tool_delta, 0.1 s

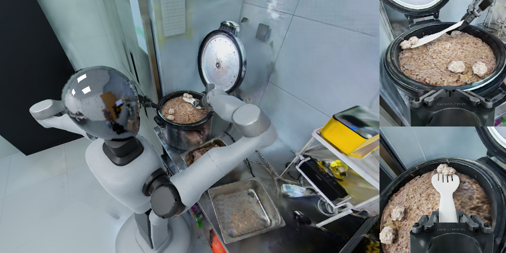R 36 705 853, -32 70 64, 95 25 21, 34. L -207 730 868, 79 61 11, 14 1 -99, 0. Camera 1019, 0 73 69, 100 0 0

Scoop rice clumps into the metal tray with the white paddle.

R501501503494500488466 L494500501500498499500
